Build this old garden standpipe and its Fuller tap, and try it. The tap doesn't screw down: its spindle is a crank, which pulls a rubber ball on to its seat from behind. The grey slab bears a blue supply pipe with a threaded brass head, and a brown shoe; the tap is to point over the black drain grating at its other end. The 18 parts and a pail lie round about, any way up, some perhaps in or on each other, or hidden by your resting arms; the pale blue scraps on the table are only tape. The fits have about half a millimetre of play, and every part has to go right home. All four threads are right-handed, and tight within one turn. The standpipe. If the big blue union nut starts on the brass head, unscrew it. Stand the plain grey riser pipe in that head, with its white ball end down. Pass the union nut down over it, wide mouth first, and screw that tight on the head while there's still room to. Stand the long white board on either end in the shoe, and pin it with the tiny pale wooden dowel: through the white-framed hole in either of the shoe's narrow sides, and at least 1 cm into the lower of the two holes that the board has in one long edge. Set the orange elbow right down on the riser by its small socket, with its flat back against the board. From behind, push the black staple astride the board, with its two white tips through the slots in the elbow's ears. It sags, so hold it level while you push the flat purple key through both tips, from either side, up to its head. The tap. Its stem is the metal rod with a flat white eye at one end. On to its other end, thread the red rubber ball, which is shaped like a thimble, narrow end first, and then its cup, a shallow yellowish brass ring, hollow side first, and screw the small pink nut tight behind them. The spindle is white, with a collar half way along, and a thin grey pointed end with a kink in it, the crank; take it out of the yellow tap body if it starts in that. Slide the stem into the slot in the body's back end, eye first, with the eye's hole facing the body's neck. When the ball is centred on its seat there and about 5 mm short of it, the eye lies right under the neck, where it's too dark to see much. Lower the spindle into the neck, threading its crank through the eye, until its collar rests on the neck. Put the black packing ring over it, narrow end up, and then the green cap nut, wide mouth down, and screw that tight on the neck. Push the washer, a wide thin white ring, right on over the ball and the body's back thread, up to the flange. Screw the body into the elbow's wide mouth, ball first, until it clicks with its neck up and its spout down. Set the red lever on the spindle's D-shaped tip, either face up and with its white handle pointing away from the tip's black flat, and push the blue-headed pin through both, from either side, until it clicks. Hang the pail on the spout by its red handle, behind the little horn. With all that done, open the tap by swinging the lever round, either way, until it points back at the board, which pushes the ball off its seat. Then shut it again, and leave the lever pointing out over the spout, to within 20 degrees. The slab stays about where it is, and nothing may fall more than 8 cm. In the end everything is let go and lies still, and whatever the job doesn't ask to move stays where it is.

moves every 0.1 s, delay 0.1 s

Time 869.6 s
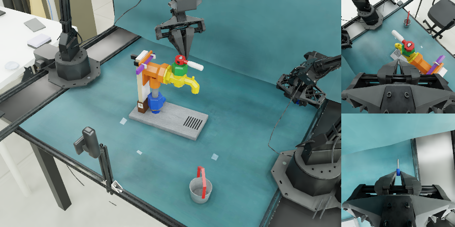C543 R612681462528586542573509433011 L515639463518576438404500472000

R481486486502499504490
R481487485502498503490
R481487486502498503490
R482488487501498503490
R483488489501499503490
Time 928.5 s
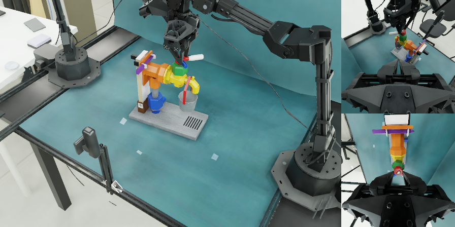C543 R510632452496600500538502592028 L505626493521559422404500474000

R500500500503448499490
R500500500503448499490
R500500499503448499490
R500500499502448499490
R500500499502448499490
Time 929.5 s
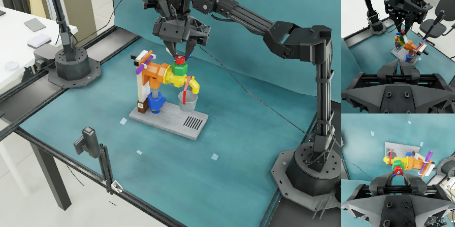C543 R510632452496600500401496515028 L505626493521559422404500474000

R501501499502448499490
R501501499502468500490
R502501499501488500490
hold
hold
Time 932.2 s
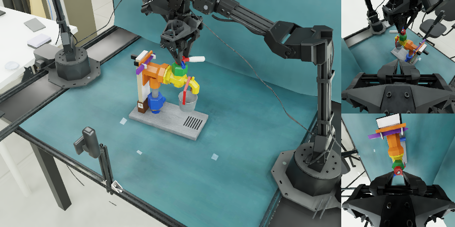C543 R510632452495600501566503575028 L505626493521559422404500474000

R499500502496554501490
R499501502497534500490
R500501502499514500490
R500501502500504499490
R500500502
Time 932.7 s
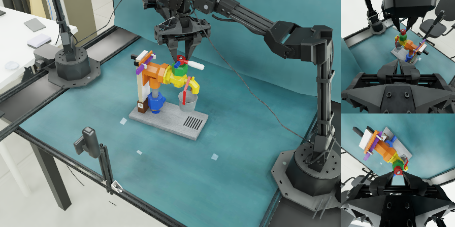C543 R510632452495600500595505529028 L505626493521559422404500474000

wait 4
R499501502
R499501502
hold
hold
hold
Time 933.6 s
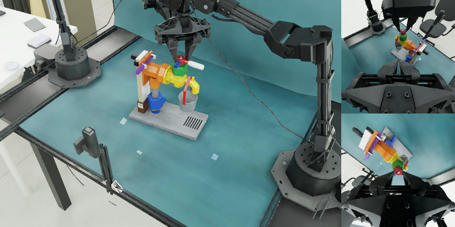C543 R510632452495600500596504528028 L505626493521559422404500474000

hold
hold
hold
hold
R499501501500500501517 L496499503500500500514
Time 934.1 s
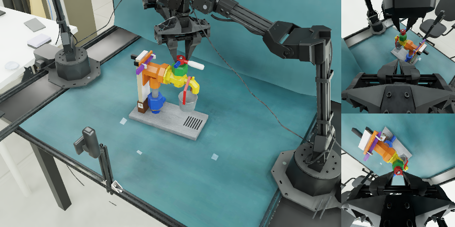C543 R510632452496600500596504528028 L505626493521559422404500474000

R500500501500500501517 L492496506500500500514
R500500501500500501512 L488494508500500500525
L487491510500500499516
R500490500 L487490511500499498522
R501480500 L487491511500499498515
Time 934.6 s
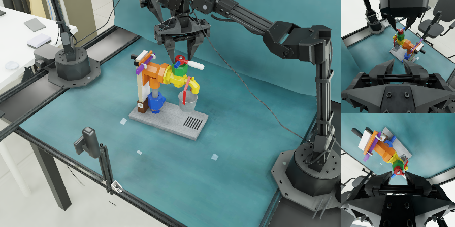C543 R510632452496600500596504528043 L501625495520559421403498474031

R505472498500500500505 L487491510500500498522
R508469496500500500505 L487491510500500499516
R519477489500500501509 L488491510501500499521
R528487483500500501507 L489492509500499499514
R525491485 L492495507500499499507
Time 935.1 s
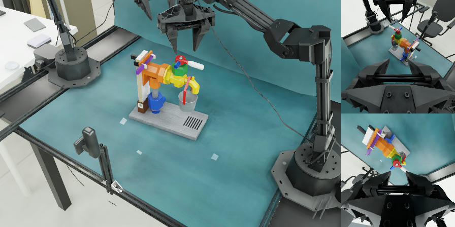C543 R515622449497600500596503528053 L496622498520558421403499474067

R526494483500500501508 L495497505
R527498483500500501508 L498497503
R527498483500500501505 L499498502
R517499490 L499498502
R514500492500500500506 L499498502
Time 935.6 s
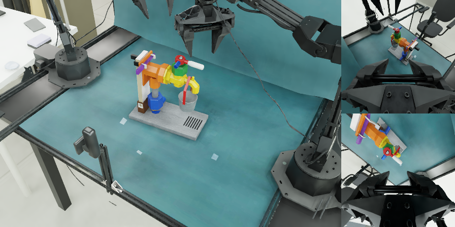C543 R524620443496600500596504528060 L495622499520558421404498474068

R514501492500500500506 L499497502
R515501492 L499498503
R513501493 L499498502
R511502494 L500499502
R508502496
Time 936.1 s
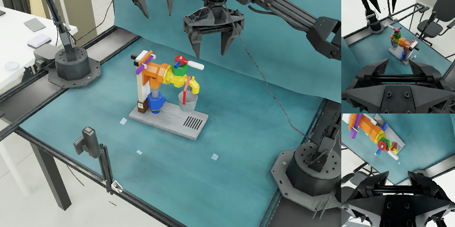C543 R530619439495600500596504528065 L494621499521558422404499474068

R507502496
R508502496
R509502495
R507502497
R504502498
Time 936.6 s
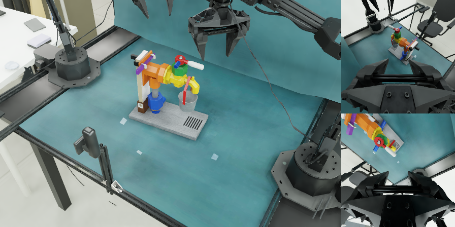C543 R533619437495600500596504528065 L494621500521558422404499473068

R502503500
R502504500
R502504500
R502503500
R502503500
R502503500
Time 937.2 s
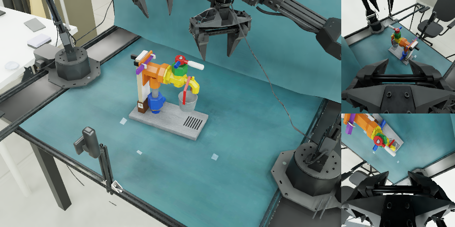C543 R533619437495600500596504528065 L494621500521558422404499473068

R502503500
R501503501
R501503500
R501503500
R502503500
